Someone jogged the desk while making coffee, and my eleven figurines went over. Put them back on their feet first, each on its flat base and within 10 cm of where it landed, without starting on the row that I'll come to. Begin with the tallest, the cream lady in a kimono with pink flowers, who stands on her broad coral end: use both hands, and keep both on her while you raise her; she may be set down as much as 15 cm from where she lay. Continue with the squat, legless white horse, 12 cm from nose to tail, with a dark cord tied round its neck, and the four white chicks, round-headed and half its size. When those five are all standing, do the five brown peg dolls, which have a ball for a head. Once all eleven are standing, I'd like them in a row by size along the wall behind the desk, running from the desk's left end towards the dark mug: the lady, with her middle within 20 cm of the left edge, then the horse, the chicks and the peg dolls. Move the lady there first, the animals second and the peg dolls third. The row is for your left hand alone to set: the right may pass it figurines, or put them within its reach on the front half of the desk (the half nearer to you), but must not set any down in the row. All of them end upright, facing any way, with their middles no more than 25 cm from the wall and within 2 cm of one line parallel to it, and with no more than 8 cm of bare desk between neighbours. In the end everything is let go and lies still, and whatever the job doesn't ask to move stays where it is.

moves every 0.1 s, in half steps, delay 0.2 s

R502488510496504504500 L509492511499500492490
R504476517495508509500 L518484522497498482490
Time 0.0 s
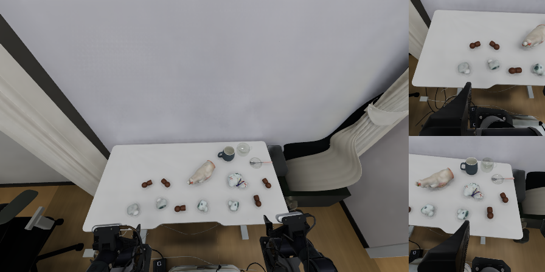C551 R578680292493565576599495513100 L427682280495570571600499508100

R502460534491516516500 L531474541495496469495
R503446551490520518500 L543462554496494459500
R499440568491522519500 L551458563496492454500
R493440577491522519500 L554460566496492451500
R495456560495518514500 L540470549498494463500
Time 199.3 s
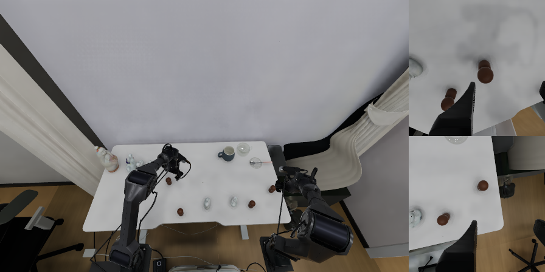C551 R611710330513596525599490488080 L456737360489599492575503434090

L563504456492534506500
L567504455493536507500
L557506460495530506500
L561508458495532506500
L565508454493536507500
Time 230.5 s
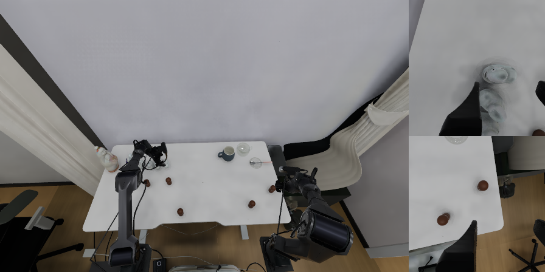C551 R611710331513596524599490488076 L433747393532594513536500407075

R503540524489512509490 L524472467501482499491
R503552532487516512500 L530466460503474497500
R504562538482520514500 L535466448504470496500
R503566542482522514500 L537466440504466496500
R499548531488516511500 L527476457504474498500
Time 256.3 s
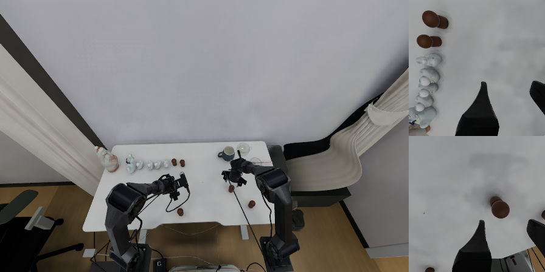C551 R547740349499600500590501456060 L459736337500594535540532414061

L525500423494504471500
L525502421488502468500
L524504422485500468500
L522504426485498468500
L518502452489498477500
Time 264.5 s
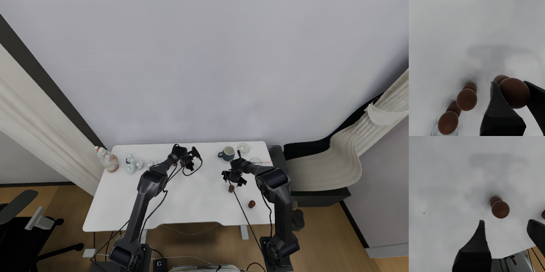C551 R547740349499600500590501456060 L479749387520597517551505414035

L500524543500508484490
L492530530499506489490
L489534522499504492490
L489532512500502494490
L491530508
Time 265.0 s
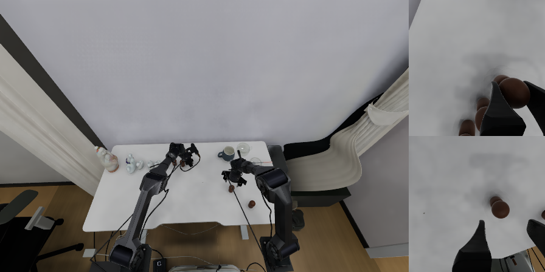C551 R547740349499600500590501456060 L479754395528595517547502412035

L493518505
L496510504
L497504503500500497519
L497504503500500497519
L496504502500500497517
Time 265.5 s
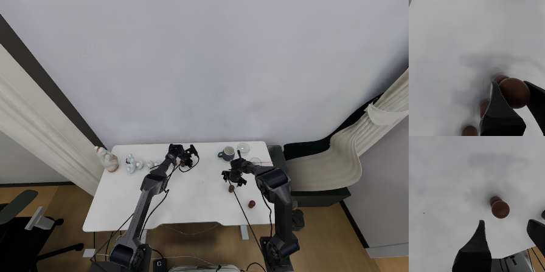C551 R547740349499600500590501456060 L479756395528594517547502412043

L494506500
L496508499
L496508499
L499506499
L496486496
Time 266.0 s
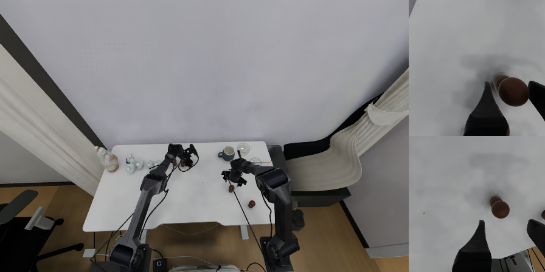C551 R547740349499600500590501456060 L478756396529594517547501412053

L494468495
L485440492
L483416495503498500500
L483410498
L483416498
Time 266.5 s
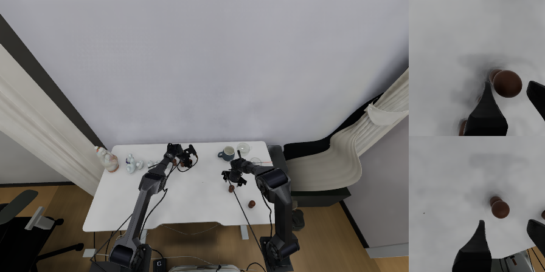C551 R547740349499600500590501456060 L476749394529594515547500412053

L488448495
L493474493
L497490495
L498494496
L498494496
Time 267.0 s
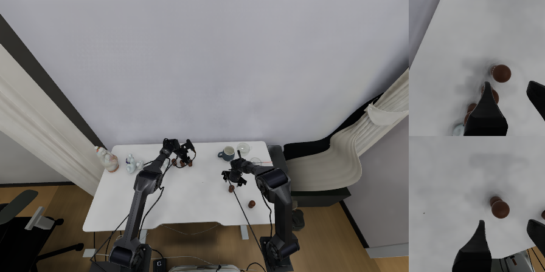C551 R547740349499600500590501456060 L475741394530594517548501412053

L499492499
L499494499
L500494500
L500496500
hold
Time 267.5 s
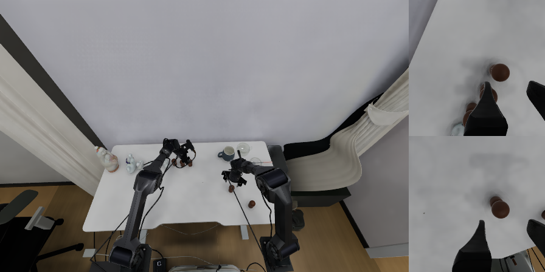C551 R547740349499600500590501456060 L475741394530594517548501412053

hold
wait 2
R512494495499498499500 L513500488497496503509
R525488490499494499500 L530500476493490505509
R543482485499490499500 L550498462491480508505
R558478479499486499500 L571496450489476509500
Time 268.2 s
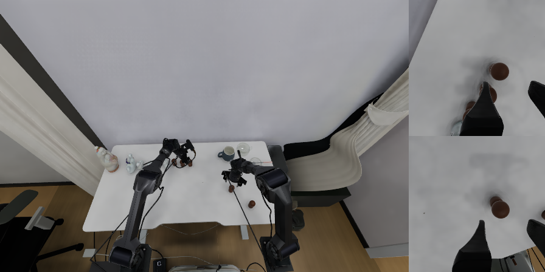C551 R548739349499600501591501458060 L475740391527595515551500414061

R551482481499488499500 L566496459492478509500
R553480480501488499500 L564494461495476509500
R558478479501488499500 L564494458498474509500
R555480480501488499500 L559496461498476509500
R558478482503488500500 L566494459502476507500
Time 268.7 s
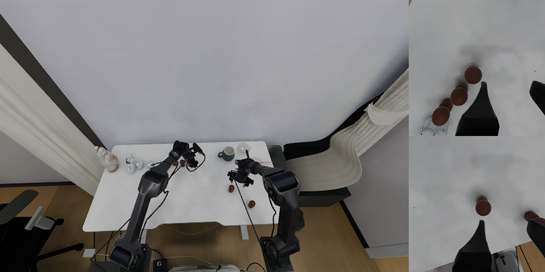C551 R558734346499600500594501465060 L488740381517598512563499423061

R560476481504488498500 L570494460505476507500
R556478482504488498500 L562494464506478505500
R556478482506490500500 L567494463507478504500
R560478484507488498500 L570494460509476502500
R554480484507490498500 L563494465510478501500
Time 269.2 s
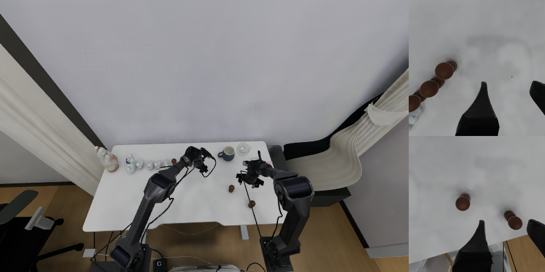C551 R568729343500600502596501471060 L498739373509599514573503432061

R554478484507490498500 L569492462513478501500
R558478482508490497500 L573492460514478499500
R554480484508492497500 L566492465513480498500
R556478485508492497500 L570492460514480496500
R560476484511492496500 L572494457517478493500
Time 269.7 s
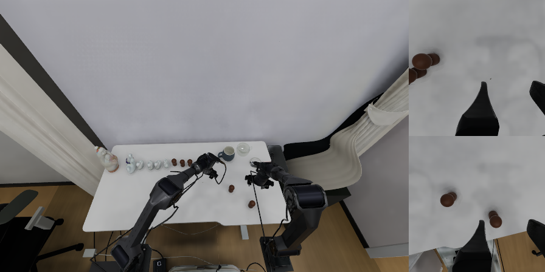C551 R579724339500600506597501476060 L511738363503598521582510444061

R554480484510492495500 L567494463515480492500
R554480484510492495500 L571494462516480490500
R557478484511492494500 L574494459518480489500
R553478485511494494500 L567496463516482488500
R556478485509494492500 L572500457516482485500
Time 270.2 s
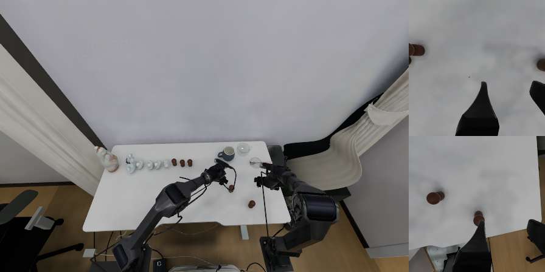C551 R589720336502599512598500481060 L522737355501595531590513458061

R558476482511494491500 L575504454516480485500
R554480484509494492500 L568506459515482484500
R550480486508494491500 L567510460515484484500
R546482487508494491500 L563510468513486482500
R540484488508496491500 L558510474512488484500
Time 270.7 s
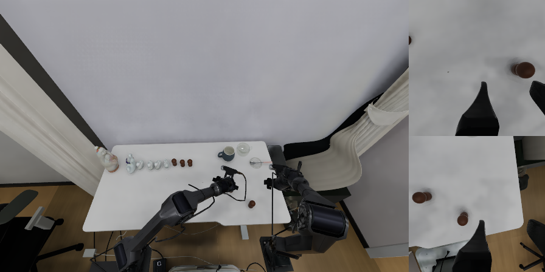C551 R600715334506598518599497484060 L535736346503591541595510471061

R536488489507496493500 L552510477509490484500
R526492491505498494500 L543508482508494485500
R524492494504498496500 L535514491506496490500
R521494494504498496500 L527518497505498491500
R521494494504498496500 L523522499504500493500
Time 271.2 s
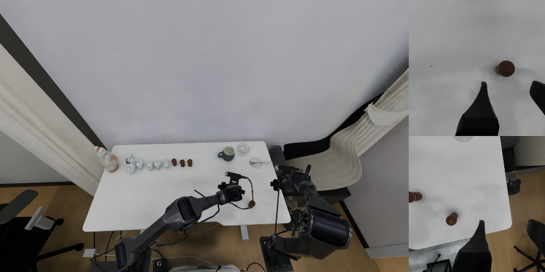C551 R606712332510597522599493486060 L542738342506588547598504479061

R518494495504498496500 L523522499502500494500
R517494496 L523522499502502494500
R517494496504498496500 L524522497502502494500
R515496495 L523520499502502494500
R511498496 L521512497502502494500
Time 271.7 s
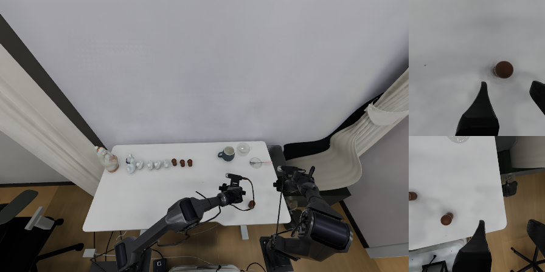C551 R609710331512597523599491487060 L543741342507588548598503481061

R507500498 L518508497504502496500
L518504497504502496500
L518504497
L517504496
L515504498
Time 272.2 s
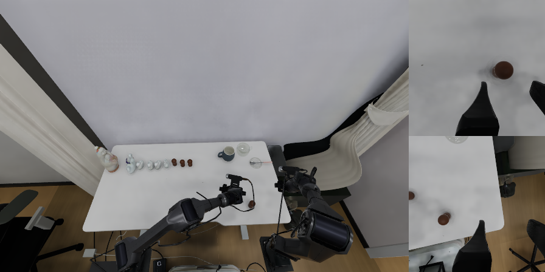C551 R610710331513596524599490487060 L544743342507587549598502481061

L513504498
L508502499
L504500498
hold
hold
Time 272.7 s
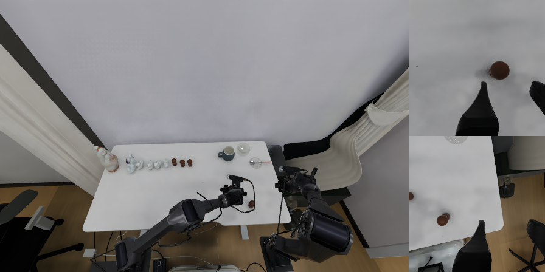C551 R611710331513596525599490487060 L546743341509587549598501480061

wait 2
L502518513
L506536524
L506552532
L504560535
L499554537
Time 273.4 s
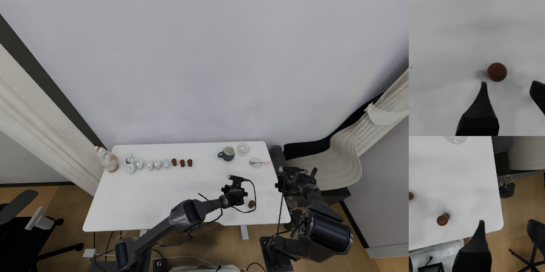C551 R611710331513596525599490487060 L548747343510586550598500480061

L498546533
L497532524
L493524517
L489514512497498503460
L489508506497500503460
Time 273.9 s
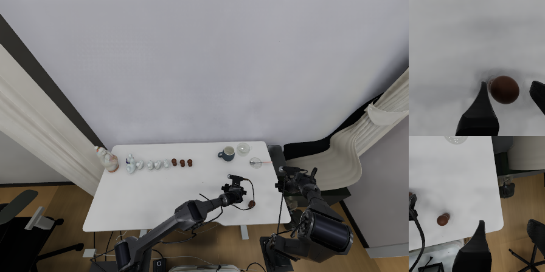C551 R611710331513596525599490487060 L549756349511586550598499479055

L490504505497498503460
L489504504497498503466
L487504502497498503466
L489504504497498503466
L485480502496500504490
